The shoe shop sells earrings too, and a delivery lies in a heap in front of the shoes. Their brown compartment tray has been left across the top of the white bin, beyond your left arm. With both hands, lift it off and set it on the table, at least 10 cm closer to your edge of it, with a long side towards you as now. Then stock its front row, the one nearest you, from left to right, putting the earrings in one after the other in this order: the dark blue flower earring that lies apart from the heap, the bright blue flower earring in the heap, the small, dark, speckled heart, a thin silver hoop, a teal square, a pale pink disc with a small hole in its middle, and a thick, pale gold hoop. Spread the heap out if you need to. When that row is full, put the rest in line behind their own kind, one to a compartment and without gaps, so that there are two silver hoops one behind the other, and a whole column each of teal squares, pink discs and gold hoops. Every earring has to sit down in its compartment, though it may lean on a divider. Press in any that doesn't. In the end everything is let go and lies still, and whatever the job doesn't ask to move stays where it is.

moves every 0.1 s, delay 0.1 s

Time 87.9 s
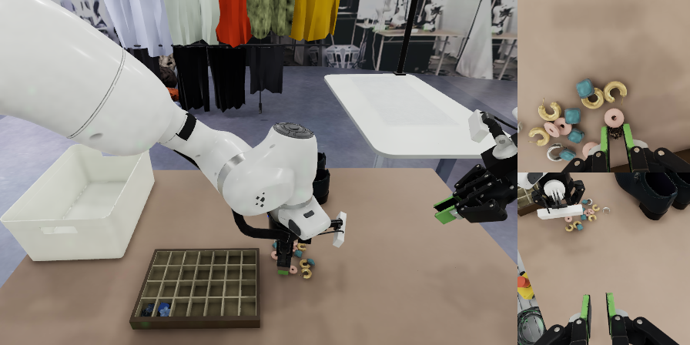C535 R589593353447582522539500592023e599522222 L518641361499600499486499401021e431516306

L501501501500500500486
L500497501500500500486
L500494500500500500486
L500482500
L499472499
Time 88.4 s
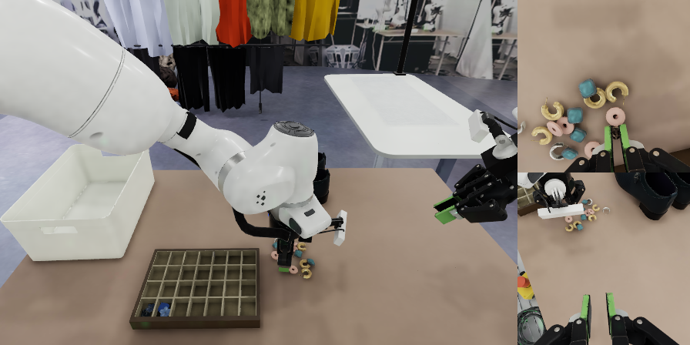C535 R589593353447582522539500592023e599522222 L518641361499600499486499401013e431516306

L499471498
L499477498
L500491499
L499497499
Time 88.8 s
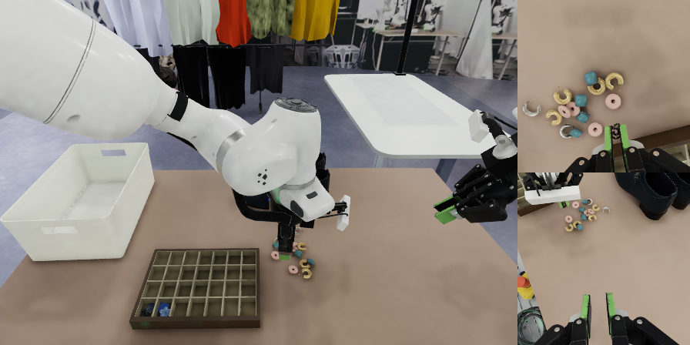C535 R589593353447582522539500592023e599522222 L518630361499600500487500401013e428513302

hold
hold
hold
hold
hold
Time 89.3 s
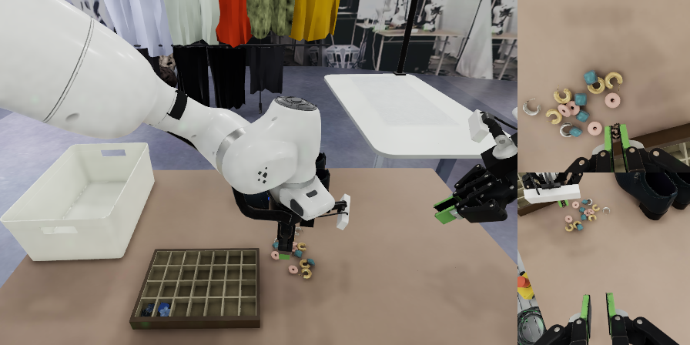C535 R589593353447582522539500592023e599522222 L518630361499600499486499401013e428513301

hold
L490500495500503500490
L481500491500506500490
L467499484500506500490
